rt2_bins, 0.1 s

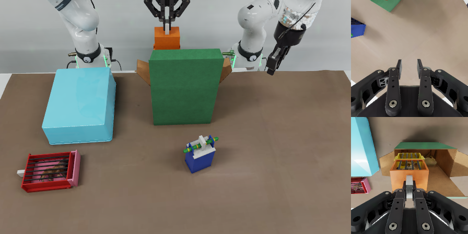R 361 -20 413, 14 -1 -99, -1 100 -1, 13. L 453 315 318, 0 0 -100, -76 65 0, 34. Camera 1052 -30 889, -59 4 -81, 4 100 2

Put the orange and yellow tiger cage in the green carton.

0 128 128 122 128 128 128 255 128 128 128 128 128 128 156
